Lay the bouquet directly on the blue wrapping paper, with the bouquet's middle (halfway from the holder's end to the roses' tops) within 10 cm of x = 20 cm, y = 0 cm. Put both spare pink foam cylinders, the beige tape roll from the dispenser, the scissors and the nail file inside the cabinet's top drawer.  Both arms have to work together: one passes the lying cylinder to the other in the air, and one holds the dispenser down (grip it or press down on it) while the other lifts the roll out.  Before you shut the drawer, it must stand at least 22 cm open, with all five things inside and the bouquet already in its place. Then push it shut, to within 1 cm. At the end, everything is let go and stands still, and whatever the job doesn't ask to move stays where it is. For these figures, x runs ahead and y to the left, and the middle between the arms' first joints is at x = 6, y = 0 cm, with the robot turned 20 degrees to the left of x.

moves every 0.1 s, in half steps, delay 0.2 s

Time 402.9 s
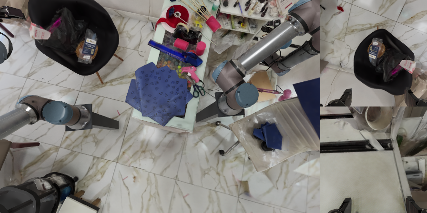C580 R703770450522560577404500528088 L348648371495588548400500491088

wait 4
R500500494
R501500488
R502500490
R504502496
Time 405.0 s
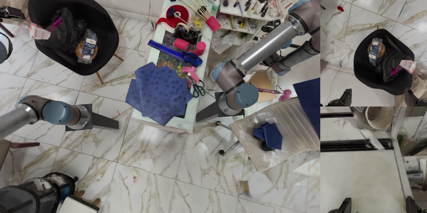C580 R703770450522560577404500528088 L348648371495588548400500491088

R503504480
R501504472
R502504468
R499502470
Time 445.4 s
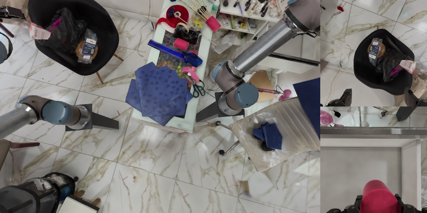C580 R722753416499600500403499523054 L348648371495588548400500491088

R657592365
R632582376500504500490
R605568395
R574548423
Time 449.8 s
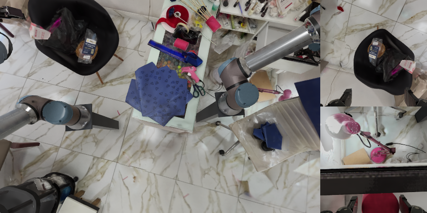C580 R751777391500600500403500526070 L348648371495588548400500491088

R500450502
R500450502
R500450502
R500450502
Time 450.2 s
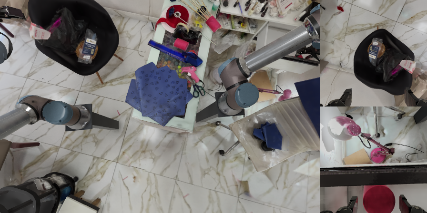C580 R751771391500600500403500526070 L348648371495588548400500491088

R500462502
R500474502
R500486502
R500494502
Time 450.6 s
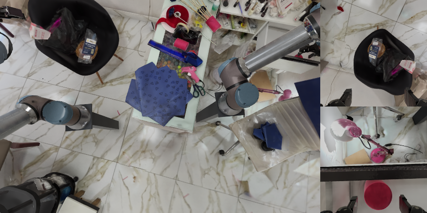C580 R751766391500600500403500526070 L348648371495588548400500491088

hold
hold
hold
hold
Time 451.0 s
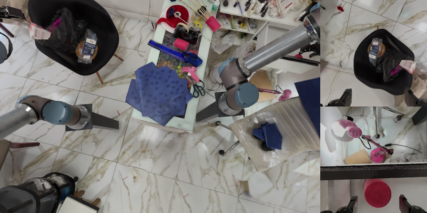C580 R751765391500600500403500525070 L348648371495588548400500491088

L508500508500502500500
L527502531500512500500
L559506565502526502500
L601510607504542502500
L647520645506560504500
L696532677508576504500
L665528644506564504500
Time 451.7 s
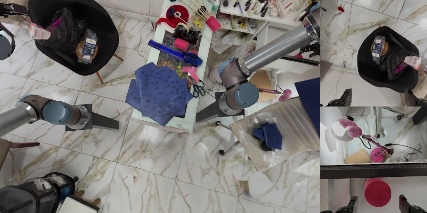C580 R751765391500600500403500525070 L356649379500587549400499503088

L705542658508574504500
L747562664512586505500
L704554630510570504500
L754576638516584505500
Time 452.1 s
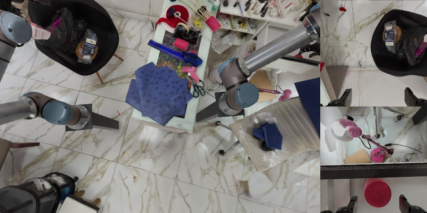C580 R751766391500600500403500525070 L379653399514586549406496533088

L692558597512564503500
L745584602516580505500
L691566573514560503500
L751598576518578503500
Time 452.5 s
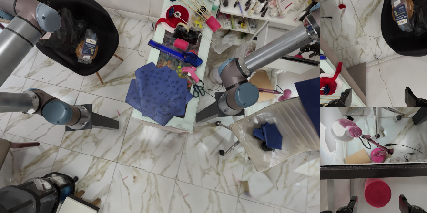C580 R751766391500600500403500525070 L410662416529583547423492563088

L694578553516560503500
L754610548522578501500
L697588531516560501500
L751622520522578501500
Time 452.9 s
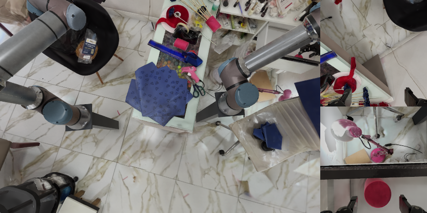C580 R751766391500600500403500525070 L436673424541581542444486582088

L694596511518560501500
L741630493524576499500
L685602489520558499500
L724634468526572497500
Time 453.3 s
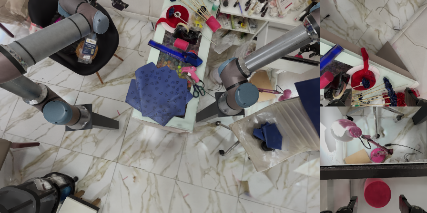C580 R751766391500600500403500525070 L463686426552578535470478593088

L670604470520554497500
L703634447524568495500
L720656424528576495500
L677630432524562495500
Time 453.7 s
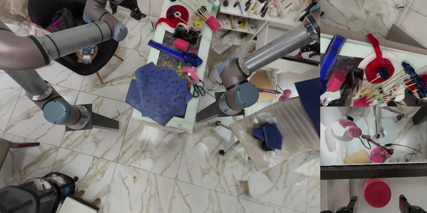C580 R751766391500600500403500525070 L487701422562574527495469595088

L682642414526566493500
L669642404526564493500
L657642397526562491500
L635628402524554491500
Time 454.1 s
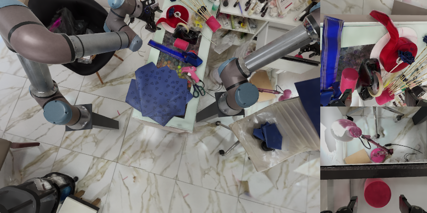C580 R751766391500600500403500525070 L509718412570570516520459589088

L600600421518542493500
L565566445512528495500
L538538468506516498500
L519520483504508498500
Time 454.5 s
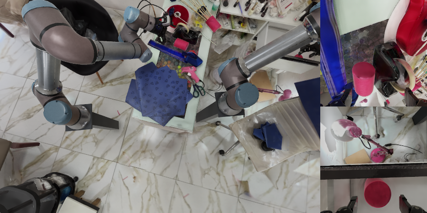C580 R751766391500600500403500525070 L522730403574567509534452581088

L510510490
L506506496
L504504498
L502502498
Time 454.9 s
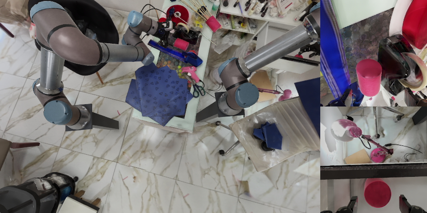C580 R751766391500600500403500525070 L524732401575566507537450579088

hold
hold
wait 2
L500506502488496505480
L504512502477492511480
